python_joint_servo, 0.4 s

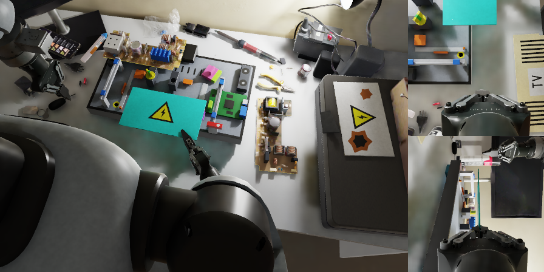R joints -116 59 22 113 -87 16 32, 276 -97 128, 77 64 -3, 2 1 100, 3. L joints 109 53 -38 -123 -64 18 25, 317 220 150, -1 -16 -99, -100 5 0, 0. Camera -36 -206 865, 39 7 -92, 17 -99 0
right.servo_j([-2.031, 1.037, 0.386, 1.966, -1.511, 0.282, 0.552])
right.gripper.move(0.003)
left.servo_j([1.896, 0.923, -0.662, -2.153, -1.113, 0.314, 0.437])
left.gripper.move(0.000)

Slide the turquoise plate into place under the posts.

right.servo_j([-1.929, 1.072, 0.311, 1.924, -1.531, 0.279, 0.525])
right.gripper.move(0.000)
